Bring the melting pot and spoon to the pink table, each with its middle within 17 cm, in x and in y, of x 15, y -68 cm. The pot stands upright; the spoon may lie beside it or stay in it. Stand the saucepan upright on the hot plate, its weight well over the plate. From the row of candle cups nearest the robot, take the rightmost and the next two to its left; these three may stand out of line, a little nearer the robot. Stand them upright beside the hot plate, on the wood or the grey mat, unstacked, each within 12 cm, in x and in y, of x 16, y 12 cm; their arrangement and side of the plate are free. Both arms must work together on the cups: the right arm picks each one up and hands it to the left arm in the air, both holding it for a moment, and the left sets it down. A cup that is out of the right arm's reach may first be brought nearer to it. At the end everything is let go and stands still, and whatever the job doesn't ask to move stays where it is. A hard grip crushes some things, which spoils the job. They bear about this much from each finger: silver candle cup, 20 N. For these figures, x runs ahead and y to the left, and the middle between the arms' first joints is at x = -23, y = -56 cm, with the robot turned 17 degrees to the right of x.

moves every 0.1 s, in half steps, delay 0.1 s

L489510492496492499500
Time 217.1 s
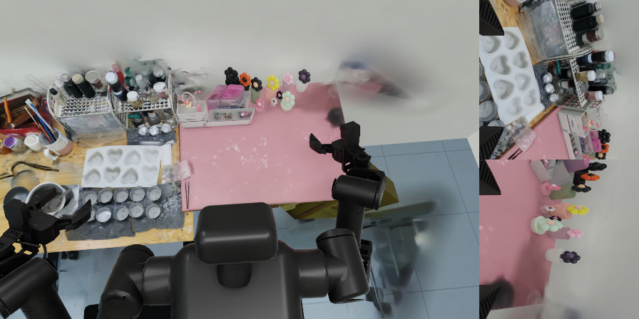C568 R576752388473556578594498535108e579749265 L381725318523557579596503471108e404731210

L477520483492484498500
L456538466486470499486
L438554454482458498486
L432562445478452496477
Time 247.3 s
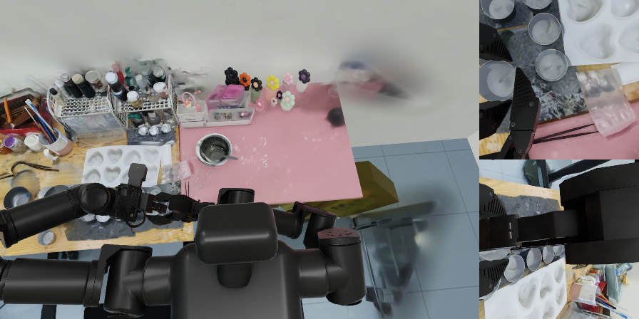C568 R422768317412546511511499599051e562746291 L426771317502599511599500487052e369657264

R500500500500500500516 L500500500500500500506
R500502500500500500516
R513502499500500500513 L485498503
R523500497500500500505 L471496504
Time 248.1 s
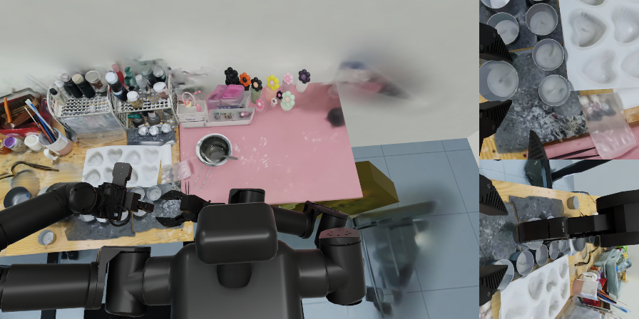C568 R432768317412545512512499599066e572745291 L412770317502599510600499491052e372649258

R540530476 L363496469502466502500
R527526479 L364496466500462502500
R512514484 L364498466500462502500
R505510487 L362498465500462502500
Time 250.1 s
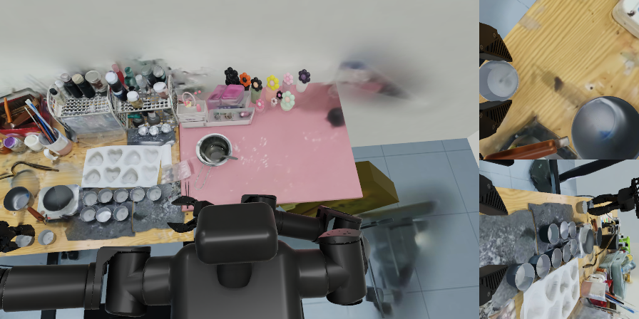C568 R439773314412546511512499599066e581744288 L310785292493599508571499570052e367664254

L496504501500500502514
L500504500498500500513
L502502500500500500510
hold
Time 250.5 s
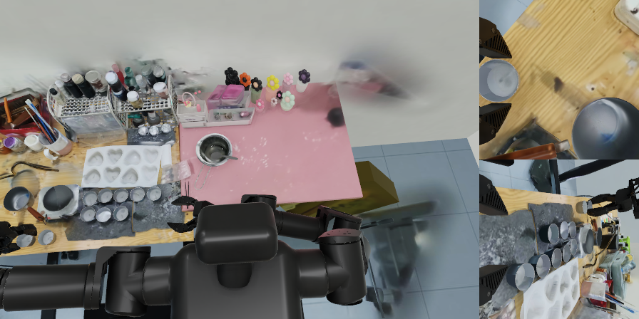C568 R439773314412546511512499599066e581744288 L309787292492599508571500570063e367665255

hold
hold
hold
L500486498
L502470498
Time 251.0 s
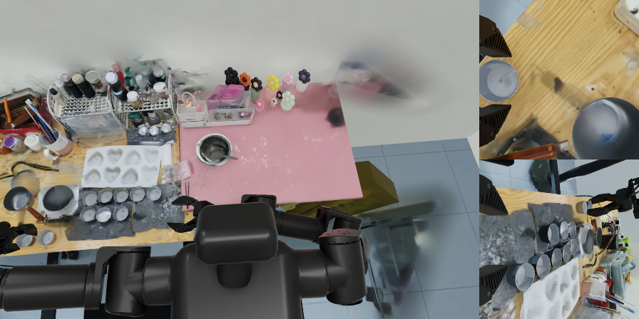C568 R439773314412546511512499599066e581744288 L309786292492599508571500570064e367664255

L509446498500504500500
L519430498500508500500
L542444507500522500500
L567466514500536498500
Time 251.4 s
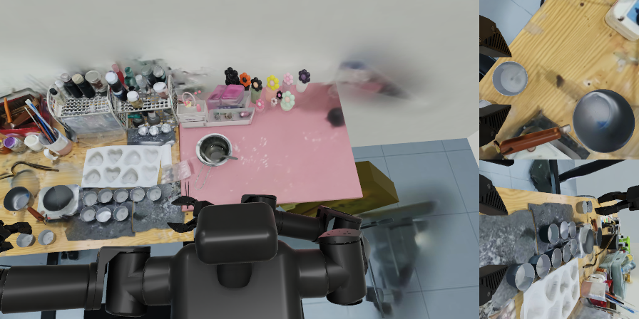C568 R439773314412546511512499599066e581744288 L312775292492599508575501566064e370655254

L591490523499550496500
L599498527498558498500
L608504533500560498500
L606502532502560498500
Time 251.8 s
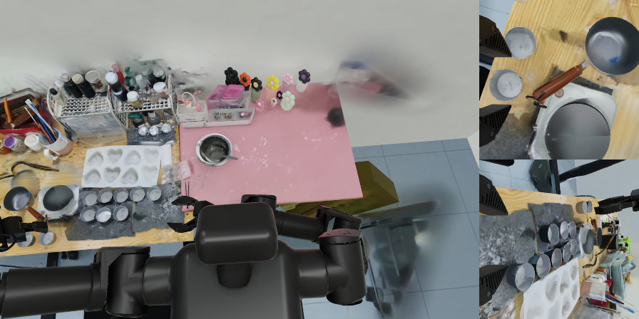C568 R439773314412546511512499599066e581744288 L329772296495599509594501534064e374646252

L606502530501558496500
L606502530501558496500
L606502532500560498500
L606504528500560498500
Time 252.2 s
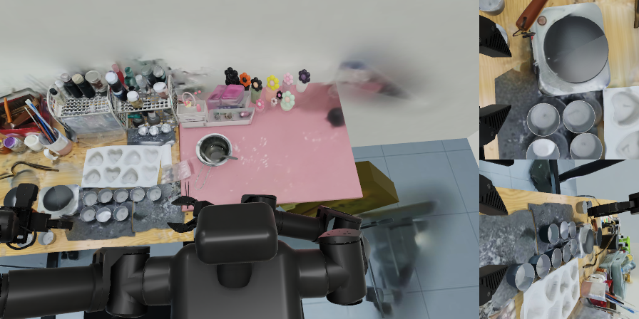C568 R439773314412546511512499599066e581744288 L352772303500599511599501486064e377640252

L606504528500560498500
L605502528498560498500
L605504528498556498500
L604508530500552498500e494510517
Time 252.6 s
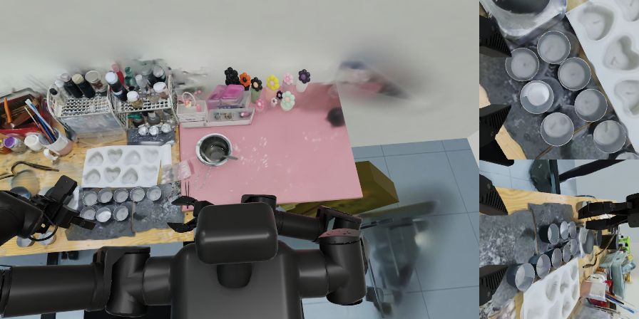C568 R439773314412546511512499599066e581744288 L370773307505599510587501450064e378639255

L603518528500536498500e486524518
L601524527500522498500
L576522518498510498500
L553518511
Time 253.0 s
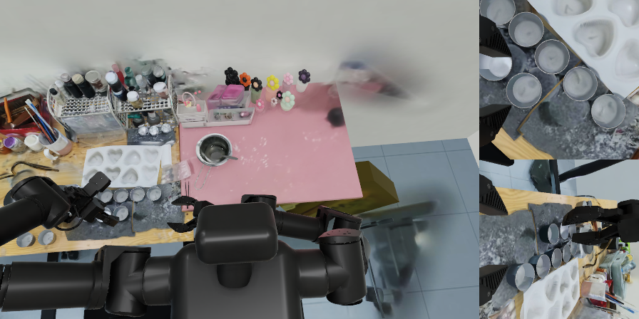C568 R439773314412546511512499599066e581744288 L389776313507599508573501432064e376642259

L525510505
L512504500
hold
hold
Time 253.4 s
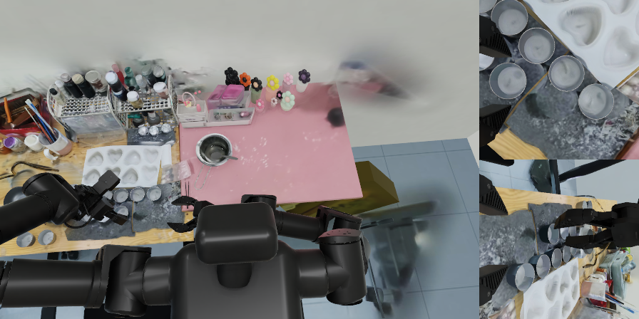C568 R439773314412546511512499599066e581744288 L393778314507599508573500432064e374645261

hold
L502512498
L502522500500496500500
L500532502
L500538502500496500500
L500530502500496500495
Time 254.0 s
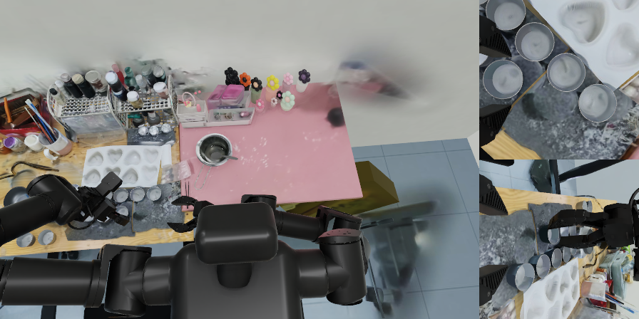C568 R439773314412546511512499599066e581744288 L394783314507599508574500433064e373649262

L498518502500498500495
L498506502500500500491
L498502502500500500491
L498500502500500500491
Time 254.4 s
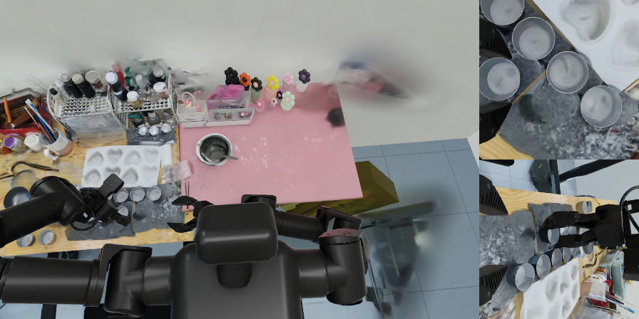C568 R439773314412546511512499599066e581744288 L394786314507599508575500434057e371652263

L498500502500500500491
L500500502500500500491
L500500502500500500495
L498500500500500500495
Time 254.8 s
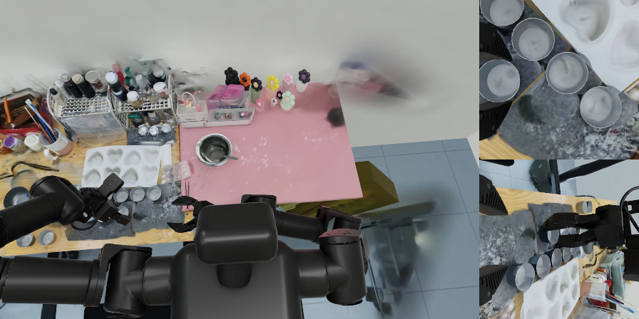C568 R439773314412546511512499599066e581744288 L394786314507599508575500434053e371652263

L500492500500500500495
L504484499500498500506
L531476500500484500500
L553474499500472500500
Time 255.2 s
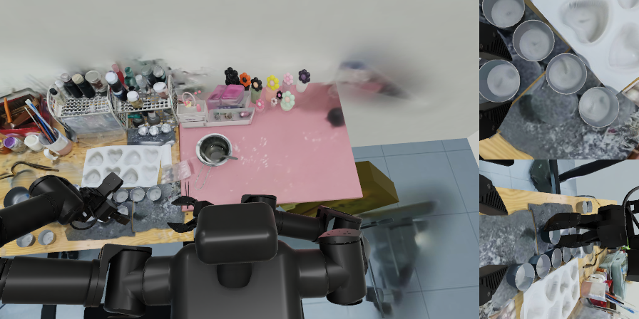C568 R439773314412546511512499599066e581744288 L395784314507599508577500437053e371652263

L591480503502460498500
L614490501502446498500
L619500496500448498500
L607508498500454498500
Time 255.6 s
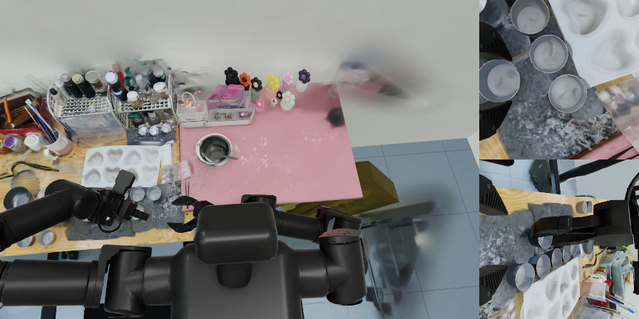C568 R439773314412546511512499599066e581744288 L414781315502599511596501472053e369659262

L576518497498470498500
L548524496498484498500
L519518498500492498500
L507512497
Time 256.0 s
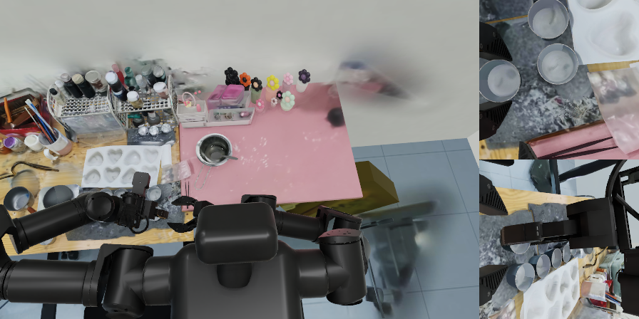C568 R439773314412546511512499599066e581744288 L425785314501599511599500487053e366672263

L500506500500500500514e499514496
L500502500500500500513
R489504502 L500488502500500500511
R481508502 L500476502
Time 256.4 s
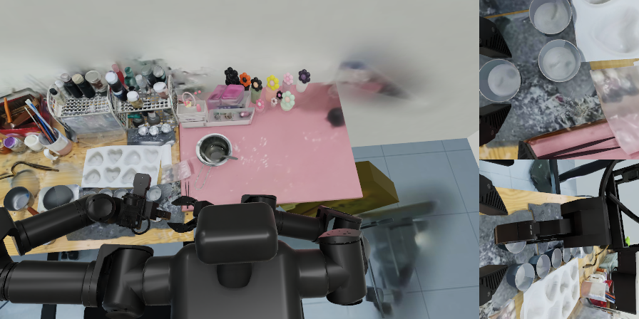C568 R439773314412546511512499599066e580744288 L425786314502599511599500487063e366673263

R465516503 L501450504
R452522504 L502430502
R458518504 L501420506
R471512504 L501422504
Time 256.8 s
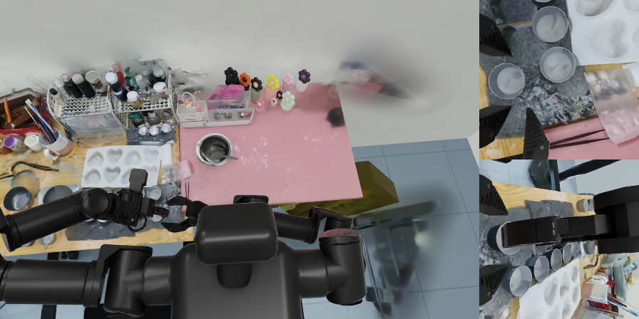C568 R432777314412546511512499599066e574746288 L425775314502599510599499488066e368662263

R485506503 L499442504
R494502501 L499460504
L502480500
L502494500
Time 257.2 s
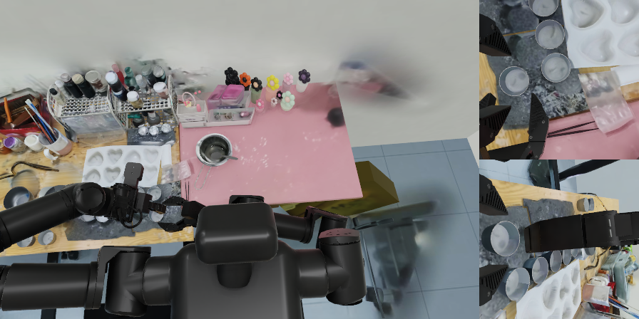C568 R430778315412546511512499599066e571746289 L425765315502599511599500487066e371651260

hold
hold
hold
hold
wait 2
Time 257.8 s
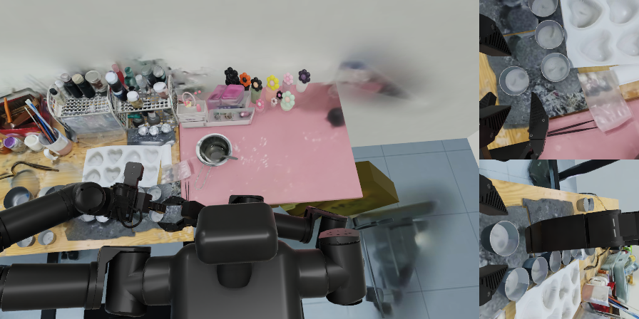C568 R430778315412546511512499599066e571746289 L425765315502599511599500487066e371651260

hold
R492506500
R482514500
R471520500
R465524501
R471518500498500500495
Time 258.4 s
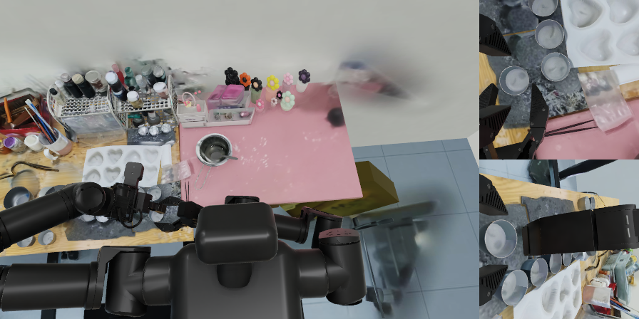C568 R425781315412546511512499599066e567747289 L425765315502599511599500487066e371651260

R484510501498500500495
R494502501500500500491
R498500500500500500491
R498500500500500500491
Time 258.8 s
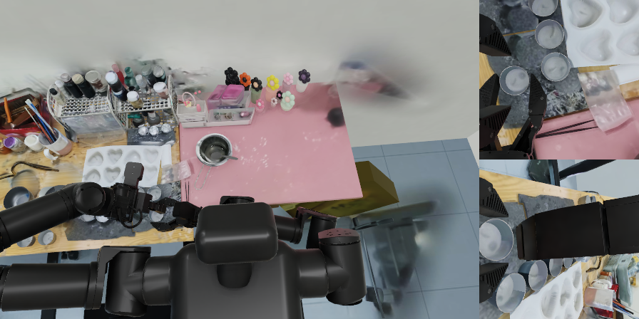C568 R422783315412546510512500599060e564747289 L425765315502599511599500487066e371651260

R500500500500500500491
R500496500500500500491e503494513
R500494500500500500491e503494515
R501474504502500500495
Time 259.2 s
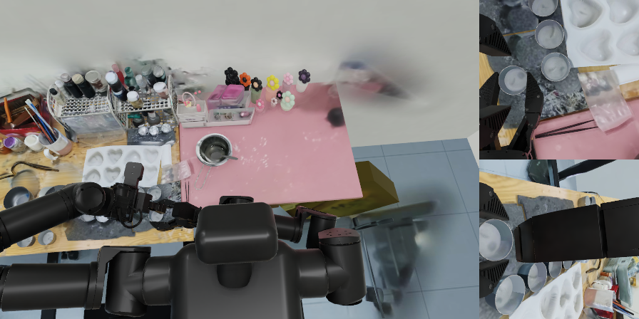C568 R422782315412546510511500599053e564747290 L425765315502599511599500487066e371651260

R502458502500502500495
R501442504500502500495
R500432510502502500506
R498442510
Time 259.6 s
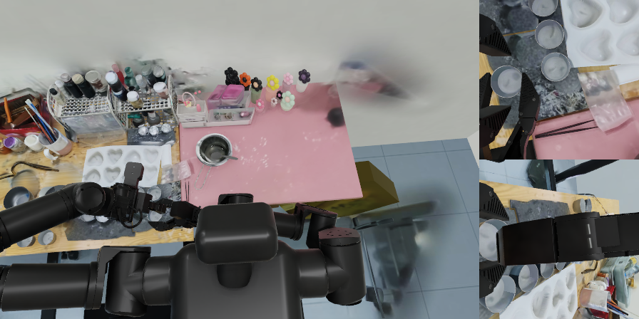C568 R422775314412547510511500599053e564746292 L425765315502599511599500487066e371651260

R498458510
R502482509
R500488510
R500496508
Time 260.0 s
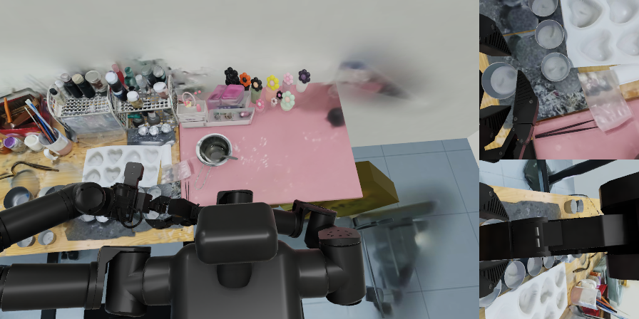C568 R422768314412546510511499599053e563746293 L425765315502599511599500487066e371651260

R500496508
R502496509
R502498509
R501498504
hold
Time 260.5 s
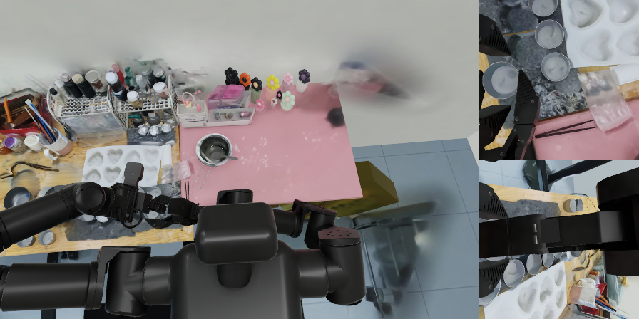C568 R422768315412546511512499599053e563746293 L425765315502599511599500487066e371651260

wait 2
L498510498
L499522496
L501532494
L501534494
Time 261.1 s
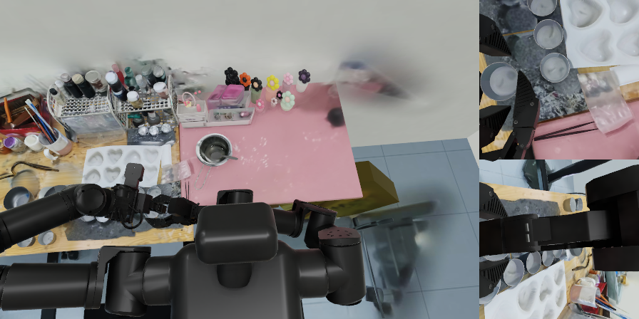C568 R422768315412546511512499599053e563746293 L425767315501599511599500487066e371653260

L498522498500500500495
L498510500500500500495
L498504500500500500491
L498502500500500500491
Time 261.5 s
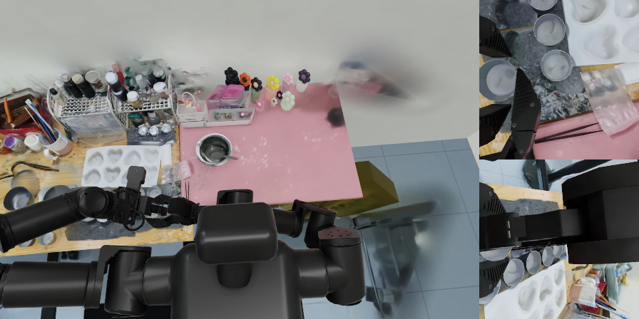C568 R422768315412546511512499599053e563746293 L425770315502599511599500487062e370656261

L500502500500500500491
L500502502500500500491
L500500502500500500491
L500500500500500500491
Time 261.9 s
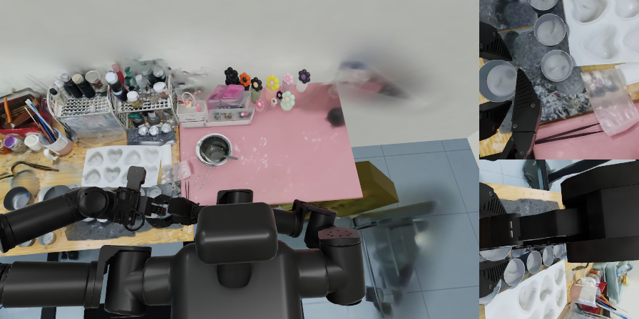C568 R422768315412546511512499599053e563746293 L425771314502599511599500487054e369656261

L500500500500498500495
L500500500500498500495
L500500500500500500495
R500500500500500500515 L500500500500500500506
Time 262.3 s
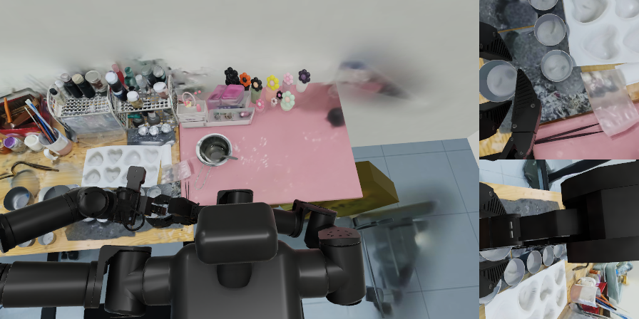C568 R422768315412546511512499599053e563746293 L425771315502599511599500487053e370656261

R500502500500500500515
R511496498500500500511 L484498501
R521490498 L469496504
R544480497e541490509 L432492504500496502500
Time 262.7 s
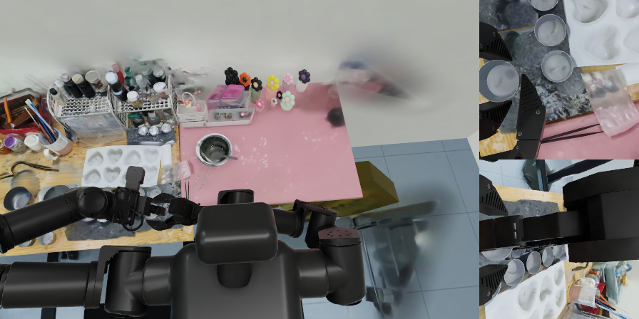C568 R423767314412546511512499599066e564745293 L424771315502599511599499487053e370654260

R558470496e556488506 L405488503500492502500
R564468499 L379490493500480502500
R562466499 L369494481500472502500
R547480498 L363496469500466502500
